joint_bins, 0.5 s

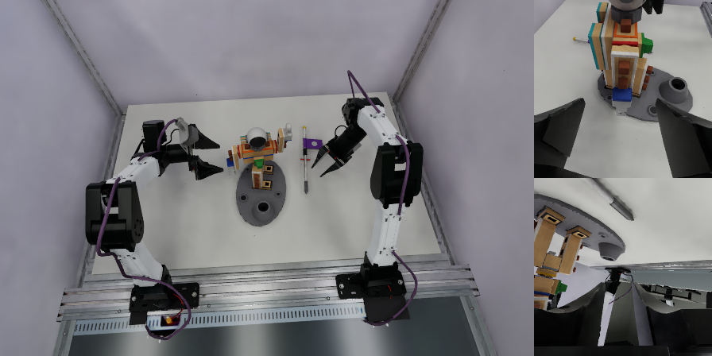R joints 1 120 102 -82 -30 46, 341 -187 125, -17 50 -85, -74 -63 -22, 37. L joints -2 101 63 -2 78 38, 381 136 165, 14 -98 -13, -99 -14 1, 90. Camera -179 4 974, 50 -2 -86, -6 -100 -1

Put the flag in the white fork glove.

148 143 146 135 174 100 99 128 143 111 196 137 86 247
